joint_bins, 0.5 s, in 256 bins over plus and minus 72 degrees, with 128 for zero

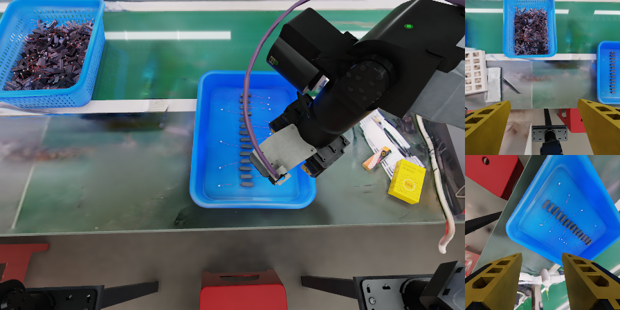R joints 43 97 86 -70 -2 -84, 246 -116 157, 9 12 -99, 79 59 15, 54. L joints 13 76 99 -83 7 10, 274 392 318, 50 -1 -87, 1 -100 2, 93. Camera 62 0 547, 41 -2 -91, -3 -100 1

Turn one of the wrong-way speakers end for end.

135 141 130 134 129 108 149 128 128 128 128 128 128 255
